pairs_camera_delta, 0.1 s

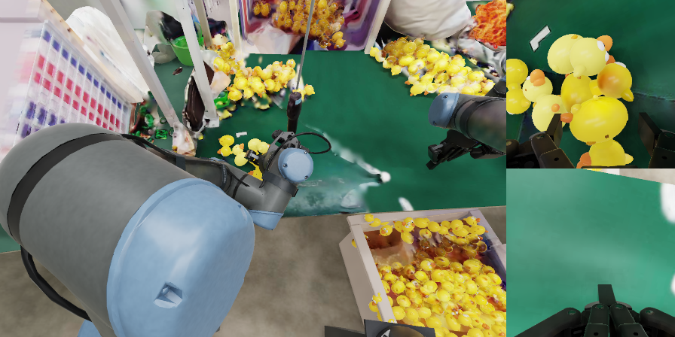R 564 -11 786, -13 61 78, -98 4 -20, 0. L 25 -16 838, -22 -3 97, 86 46 21, 72. Camera 760, -6 -50 -86

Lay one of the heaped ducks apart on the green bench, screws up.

R: position x=+0 y=+0 z=+0 | L: position x=-2 y=-1 z=+4 rotation rx=+0.1 ry=+0.1 rz=-0.2 grip=-4
